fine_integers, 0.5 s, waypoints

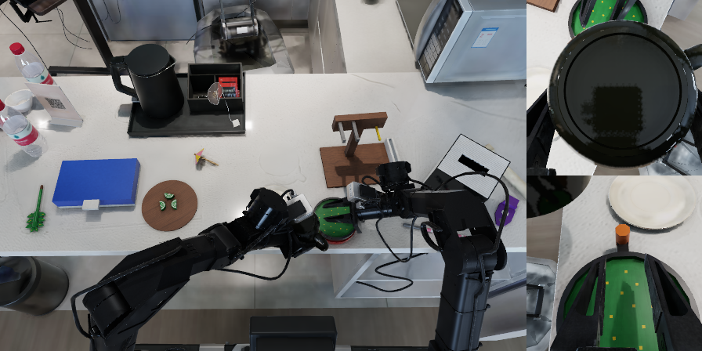R 365 -130 64, 3 90 -43, 100 -5 -3, 29. L 299 -53 136, 36 -67 -65, -89 -45 -2, 83. Camera 2 28 918, 48 1 -88, 1 -100 0
36459,-12979,6432,-15753,-14778,-9699,2938,29948,-5287,13550,21493,-13304,10016,8319

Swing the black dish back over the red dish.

36349,-12883,6417,-15730,-14786,-9655,3006,30319,-4794,13425,21777,-13277,9985,4239
